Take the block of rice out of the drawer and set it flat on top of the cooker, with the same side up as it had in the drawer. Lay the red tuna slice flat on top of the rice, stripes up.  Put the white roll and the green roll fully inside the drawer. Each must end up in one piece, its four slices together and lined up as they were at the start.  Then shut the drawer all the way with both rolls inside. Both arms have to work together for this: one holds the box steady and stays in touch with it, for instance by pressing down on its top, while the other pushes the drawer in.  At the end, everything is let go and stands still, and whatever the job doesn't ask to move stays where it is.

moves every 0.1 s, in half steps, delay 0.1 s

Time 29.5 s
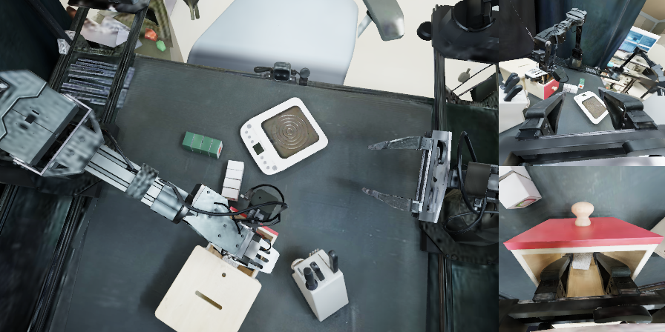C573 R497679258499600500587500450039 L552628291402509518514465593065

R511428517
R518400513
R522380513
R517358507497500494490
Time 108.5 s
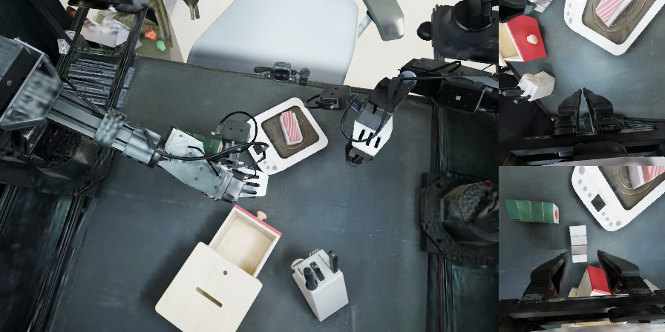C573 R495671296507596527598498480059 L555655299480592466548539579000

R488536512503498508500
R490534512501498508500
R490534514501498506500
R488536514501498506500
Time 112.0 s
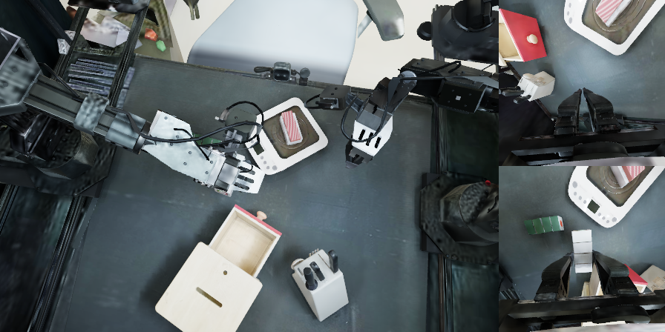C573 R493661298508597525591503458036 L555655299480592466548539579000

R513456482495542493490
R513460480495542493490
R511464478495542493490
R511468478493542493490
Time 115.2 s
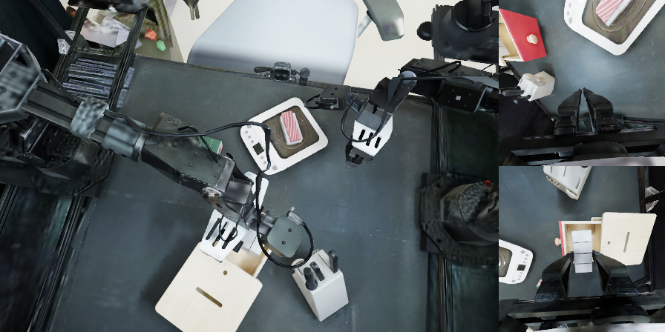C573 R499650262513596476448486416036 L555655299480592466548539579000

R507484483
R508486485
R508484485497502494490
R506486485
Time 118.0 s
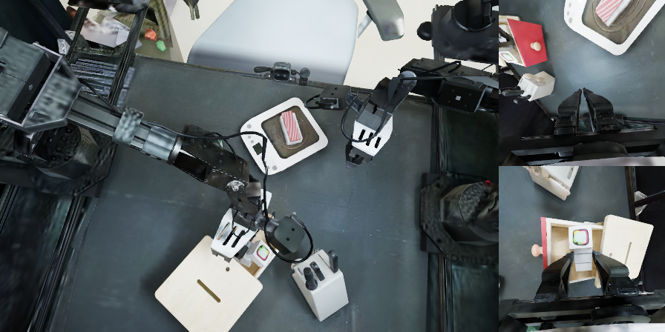C573 R499664256505589455449464422036 L555655299480592466548539579000

R478534491501502506490
R478530491501502506490
R478526491501502508490
R479520493501502508490
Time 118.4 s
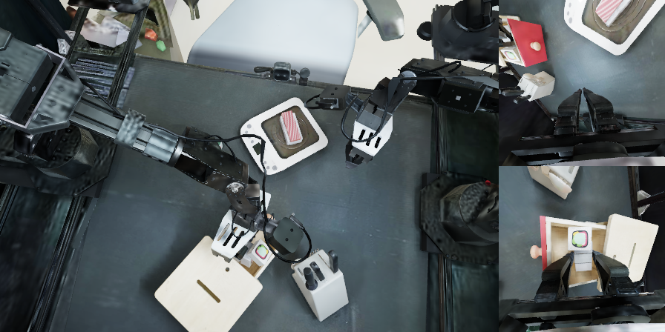C573 R499667256505589455449464422036 L555655299480592466548539579000

R479520493501502508490
R479518495501502508490
R479518493501502508490
R483514493501502506490
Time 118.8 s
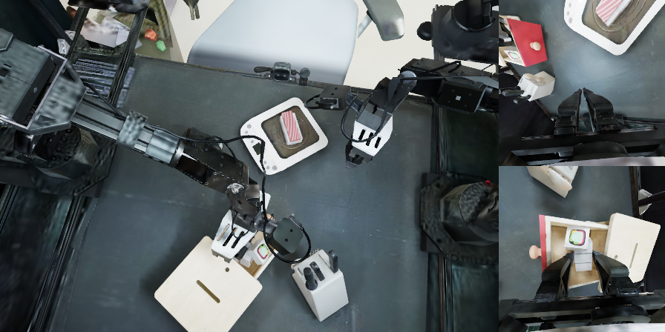C573 R499668256505589455449464422036 L555655299480592466548539579000

R489510494
R491504495
hold
hold
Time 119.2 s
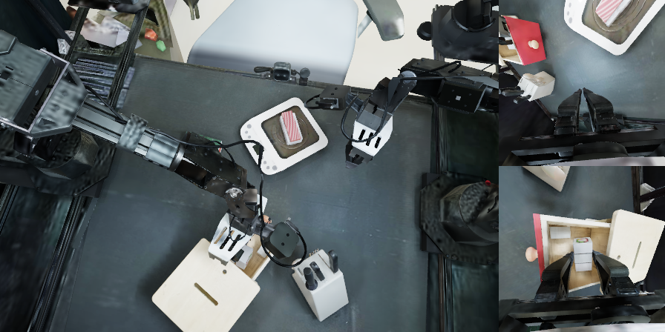C573 R497670255502590456449463422036 L555655299480592466548539579000

hold
R506492501502508500490
R510488497504516501490
R518474499508518499490
R525456502507516495490
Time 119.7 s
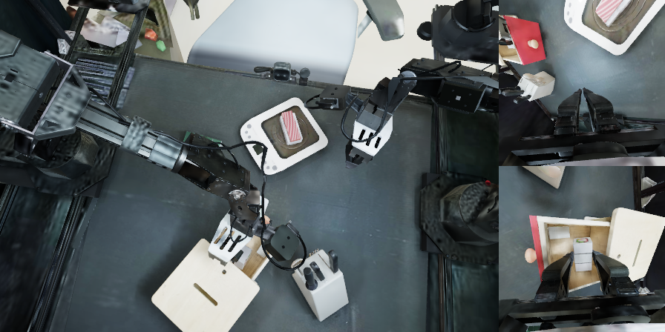C573 R496669255498590458446463424036 L555655299480592466548539579000

R528440508507510491490
R528434512508506489490
R529418518511500476490
R530402522511498464490
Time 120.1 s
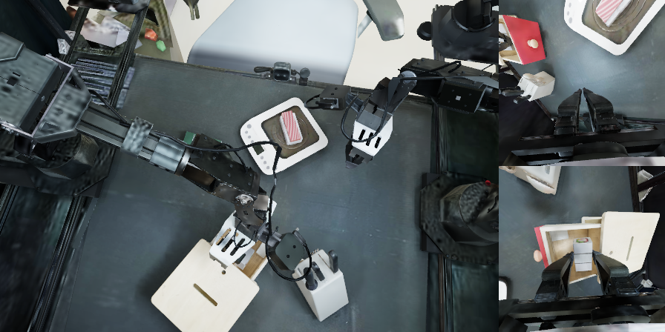C573 R497663255496593463440468427036 L555655299480592466548539579000

R518400528507496454490
R504412538503494451490
R484438553495492452490
R475458558491492455490
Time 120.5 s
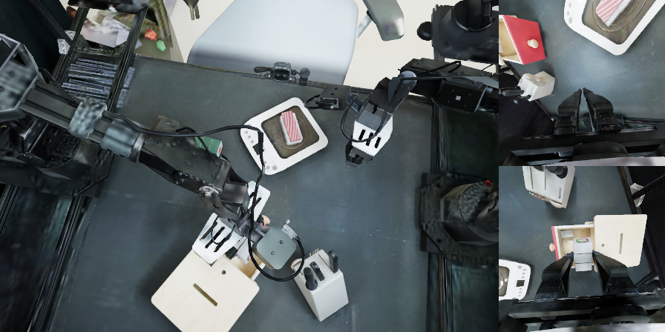C573 R497650258518592466435485425036 L555655299480592466548539579000

R481474547493494467490
R487480547492494473490
R489484544492494475490
R490484544492492477490
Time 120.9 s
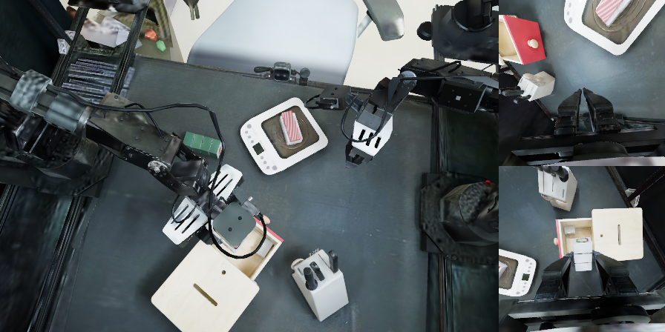C573 R491646263534586461433493426036 L555655299480592466548539579000

R496486539493492479490
R501490532496494484490
R503492530498494486490
R502492528498494488490
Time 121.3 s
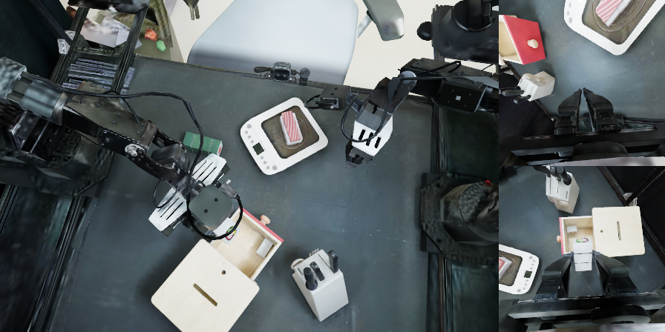C573 R488645267543580458434496425036 L555655299480592466548539579000

R503492530498494488490
R503492530498494488490
R503492530498494488490
R506492525498496490490
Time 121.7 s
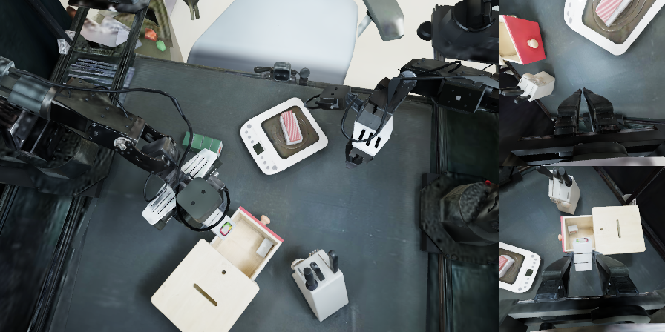C573 R486644269547577456434498425036 L555655299480592466548539579000

R511496521499496494490
R513498518500494498490
R513498518502494498490
R513498518
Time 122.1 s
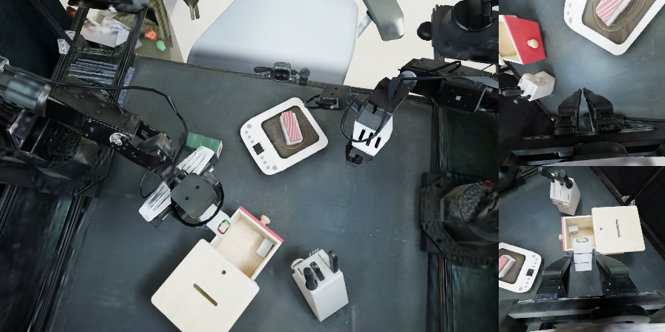C573 R486643269548575456434498425036 L555655299480592466548539579000

R513498518
R510498515
R507500509
R505500503
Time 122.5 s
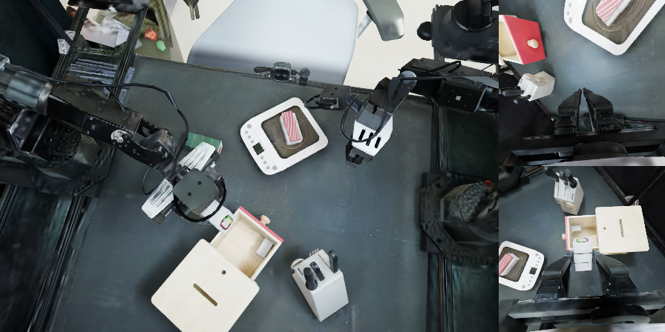C573 R487643271550575457435500424036 L555655299480592466548539579000

hold
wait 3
R488502500493498505490
R476506502488494512490
R456512505481490519490
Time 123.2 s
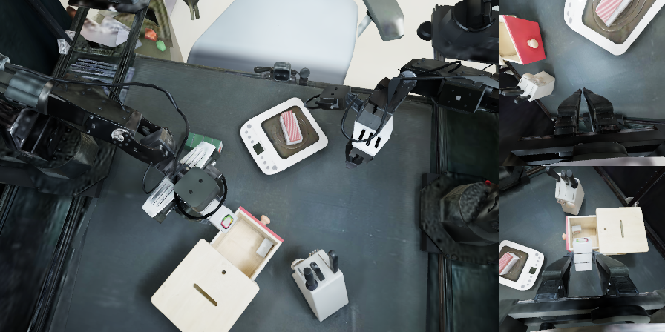C573 R487643272549575456436497423036 L555655299480592466548539579000

R442516505476490526490
R434520506472488529490
R432520506470486531490
R436524504470486531490
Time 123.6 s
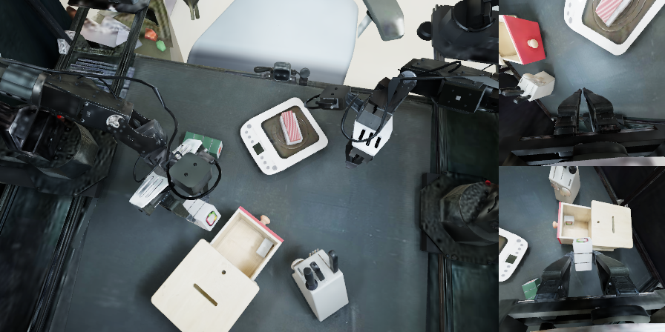C573 R478645273542575449444477420036 L555655299480592466548539579000

R438528503468486531490
R444534502468488531490
R450536502468488531490
R455540499468486531490
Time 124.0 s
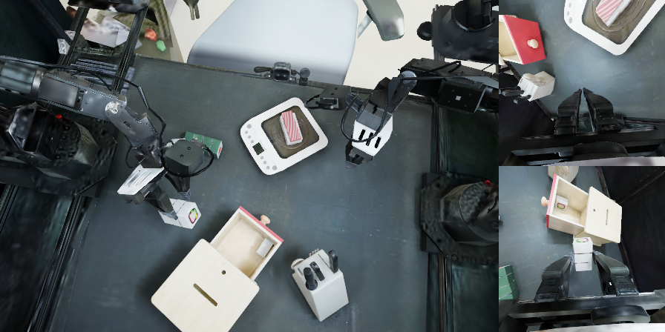C573 R469649274534572439458453422036 L555655299480592466548539579000

R459546498468486531490
R463552498469486533490
R467554497469488533490
R469556497467488533490
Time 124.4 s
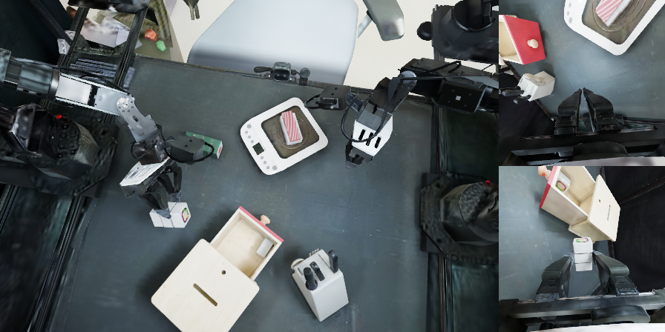C573 R464656275528565430475434429036 L555655299480592466548539579000

R469554497466486531490
R471552496468486531490
R473546496472488529490
R479530495481494519490
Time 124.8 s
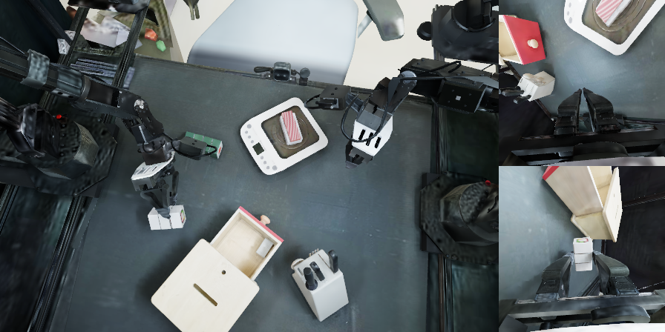C573 R461665276524557421494420440036 L555655299480592466548539579000

R481524495486496512490
R481524495487498510490
R481518495489498508490
R485516494493500505490
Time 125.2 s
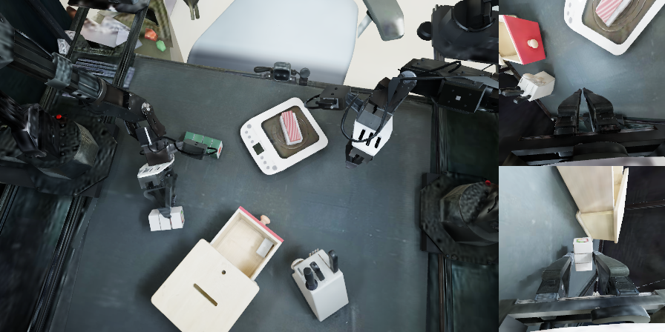C573 R459670276523553418502416446036 L555655299480592466548539579000

R485518492494502503490
R485518492494502503490
R485518492
R487516494
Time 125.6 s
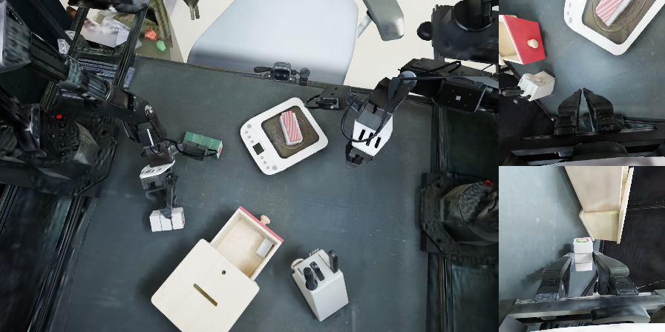C573 R459673276523552417503415448036 L555655299480592466548539579000

R487518494
R487512494
R487506496
R487502496
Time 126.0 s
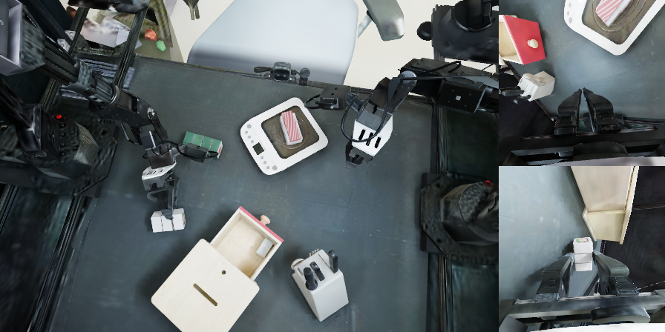C573 R459675276523551417504414448036 L555655299480592466548539579000

R487502494
R487502494
R487500494
R487500494
R491500495
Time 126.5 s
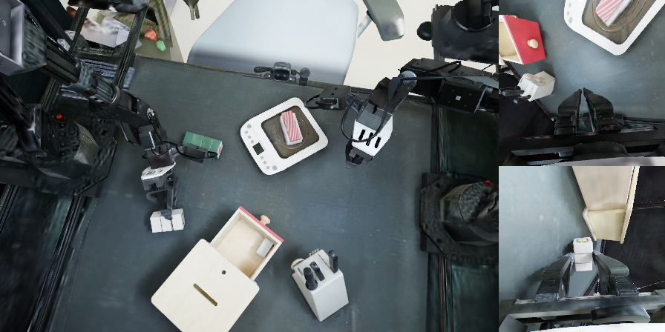C573 R458675275522551417504414449036 L555655299480592466548539579000

R495500497
hold
hold
hold
R500500500500500502514
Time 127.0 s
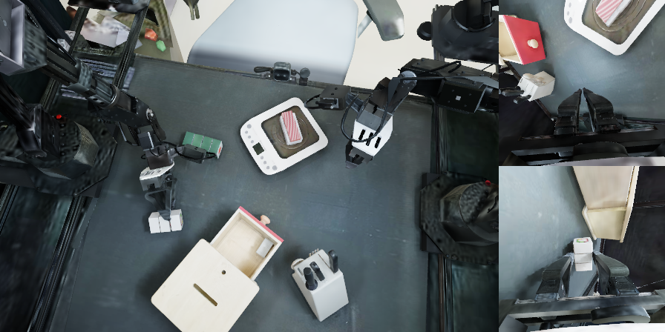C573 R458675275522550416504414449036 L555655299480592466548539579000

hold
R500500500500500500496
R500500500500500500489
R500500500500500500493
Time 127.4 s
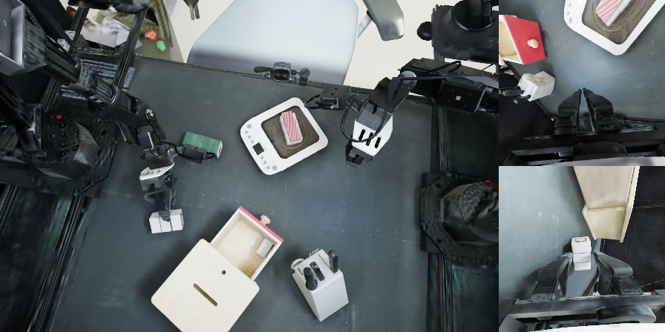C573 R458675275522550416504414449041 L555655299480592466548539579000

hold
hold
hold
R500500500500500500508
R500500500500500500508
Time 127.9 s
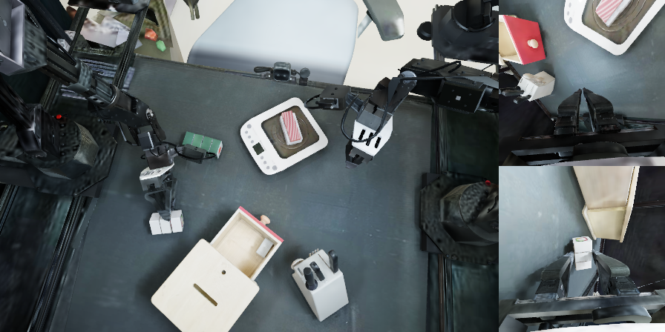C573 R458675275522550416504414449039 L555655299480592466548539579000

R500500500500500500505
hold
hold
hold
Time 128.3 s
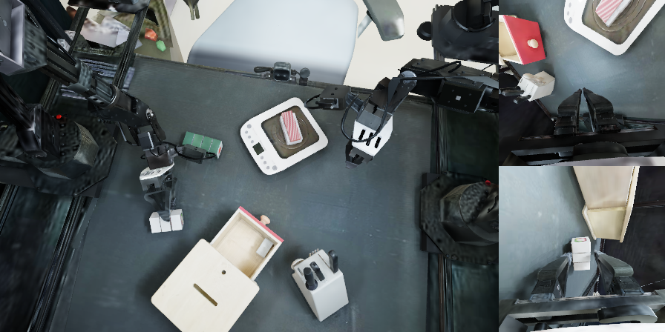C573 R458675275522550416504414449045 L555655299480592466548539579000

R500500512
R497500523
R499498531
R501496534502498500500
R502488528508498499500
